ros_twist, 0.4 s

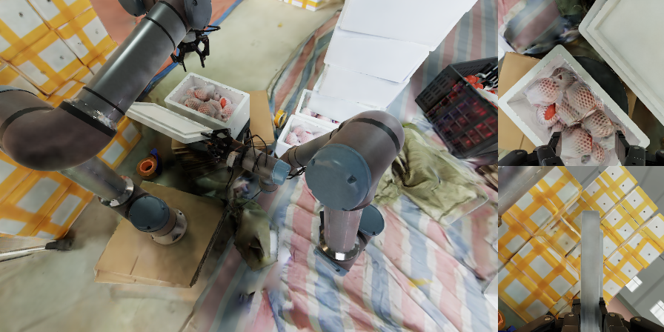R 252 196 449, 45 89 -1, 63 -31 71, 20. L 496 246 552, 0 0 -100, -36 93 0, 62. Camera -181 33 1061, 47 0 -88, 2 -100 1

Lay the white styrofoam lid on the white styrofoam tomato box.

right_twist: {linear: {x: 0.069, y: -0.059, z: -0.004}, angular: {x: 0.67, y: 1.36, z: -0.03}}
right_gripper: {position: 0.000}
left_twist: {linear: {x: 0.169, y: -0.085, z: 0.047}, angular: {x: 0.01, y: 0.00, z: -1.34}}
left_gripper: {position: 0.087}
